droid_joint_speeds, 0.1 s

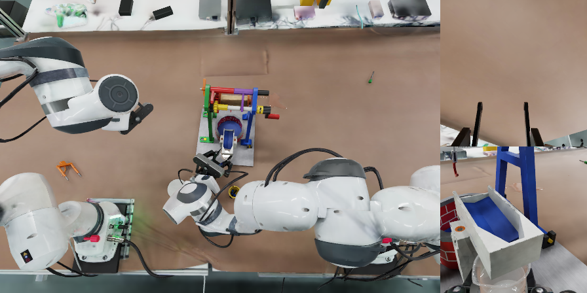R joints 90 58 -7 -78 -48 90 141, 261 25 45, 74 -53 -41, -57 -82 2, 44. L joints -59 -33 17 -151 52 108 63, 378 403 309, 43 48 -76, -75 66 -1, 57. Camera -10 28 930, 33 2 -94, 0 -100 -3

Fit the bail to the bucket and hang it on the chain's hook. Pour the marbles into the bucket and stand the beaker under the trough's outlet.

[0.00, 0.00, 0.01, 0.00, -0.01, 0.00, 0.02, 0.95, 0.00, 0.00, 0.00, 0.00, 0.00, 0.00, 0.00, 0.81]
